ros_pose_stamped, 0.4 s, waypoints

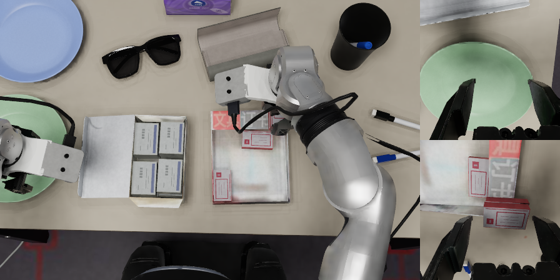R 351 -110 77, -2 1 -100, 100 8 -2, 65. L 247 272 79, -1 0 -100, -99 17 1, 57. Camera 94 -10 905, 24 1 -97, 3 -100 0
right_pose: {position: {x: 0.3510, y: -0.1101, z: 0.0772}, orientation: {x: -0.680, y: -0.734, z: 0.003, w: 0.012}}
right_gripper: {position: 0.0649}
left_pose: {position: {x: 0.2470, y: 0.2719, z: 0.0788}, orientation: {x: 0.646, y: -0.763, z: -0.004, w: 0.004}}
left_gripper: {position: 0.0571}

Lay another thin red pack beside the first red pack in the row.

right_pose: {position: {x: 0.3587, y: -0.1177, z: 0.0778}, orientation: {x: -0.676, y: -0.737, z: 0.000, w: 0.002}}
right_gripper: {position: 0.0654}
left_pose: {position: {x: 0.2469, y: 0.2718, z: 0.0790}, orientation: {x: 0.646, y: -0.763, z: -0.004, w: 0.004}}
left_gripper: {position: 0.0566}
